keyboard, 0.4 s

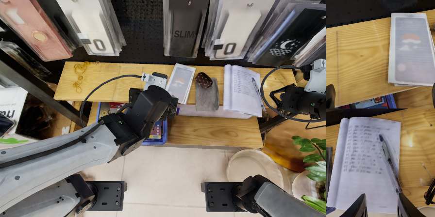R 356 436 232, -11 76 64, 98 21 -8, 33. L -21 465 249, 19 58 79, 97 2 -24, 98. Camera 1000, 0 92 40, 100 0 0

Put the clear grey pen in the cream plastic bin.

R> d6 f32 s1 i2 e1 j2 L> a52 r13 s24 k2
